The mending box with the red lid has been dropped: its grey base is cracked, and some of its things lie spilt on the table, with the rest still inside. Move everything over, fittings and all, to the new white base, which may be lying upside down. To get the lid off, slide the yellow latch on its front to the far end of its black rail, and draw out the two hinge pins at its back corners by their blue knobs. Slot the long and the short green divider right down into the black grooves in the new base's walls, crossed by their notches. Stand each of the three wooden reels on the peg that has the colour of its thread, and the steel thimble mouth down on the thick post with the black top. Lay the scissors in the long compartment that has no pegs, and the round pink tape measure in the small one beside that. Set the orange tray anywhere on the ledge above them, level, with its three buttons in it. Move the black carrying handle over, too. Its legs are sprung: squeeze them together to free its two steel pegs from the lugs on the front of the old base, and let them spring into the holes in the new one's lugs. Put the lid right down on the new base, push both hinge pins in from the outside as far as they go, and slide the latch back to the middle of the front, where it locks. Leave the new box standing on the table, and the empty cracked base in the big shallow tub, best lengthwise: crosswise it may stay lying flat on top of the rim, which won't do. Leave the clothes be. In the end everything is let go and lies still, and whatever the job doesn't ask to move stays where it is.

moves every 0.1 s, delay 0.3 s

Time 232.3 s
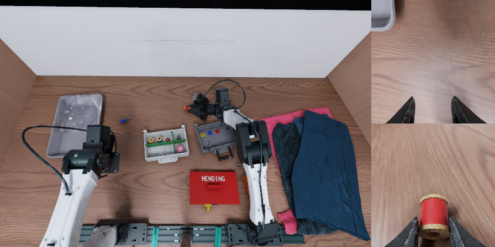C564 R508715377411537527528498596025 L432679295478594524597523502030

R500492500500500500504
R500485500
R500466500493503500500
R500447501487506501500
R499429504484509501500
R498412510486511502500
R498419514495509503500
R499417513496509503500
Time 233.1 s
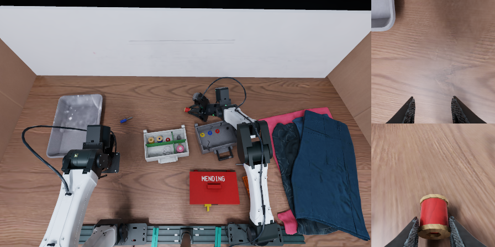C564 R509714374413543523531514594025 L432679295478594524597523502030

R500422507489510502500
R498424505485511502500
R495421506487512503500
R485427499487512503500
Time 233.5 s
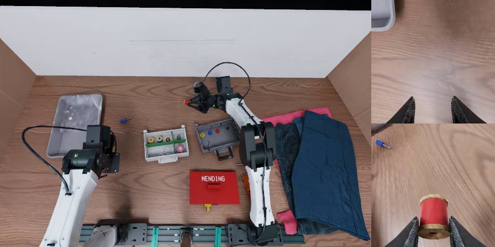C564 R508698376415547522539530587025 L432679295478594524597523502030

R476436490484513503500
R471452484482513502500
R471459481482514501500
R481462485483516501500
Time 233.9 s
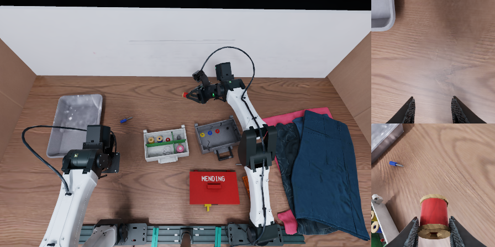C564 R506683376417552521548547574025 L432679295478594524597523502030

R490462490484518500500
R497465491483519500500
R497468492482518500500
R495467492483518500500
